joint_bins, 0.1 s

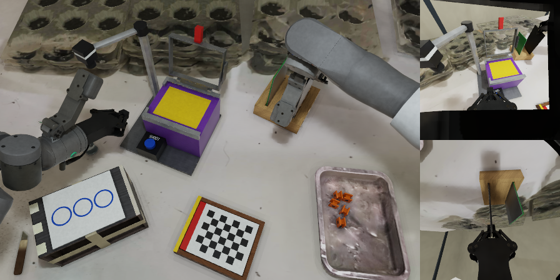R joints 100 27 -103 -68 -29 -11 74, 635 -241 182, 50 -33 -80, 55 84 0, 4. L joints -28 60 26 -109 -66 44 -3, 540 205 172, 73 -47 -50, -54 -84 0, 0. Camera 125 21 752, 51 -1 -86, -3 -100 0

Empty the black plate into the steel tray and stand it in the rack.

126 125 129 141 134 117 125 0 128 128 128 128 128 128 128 0
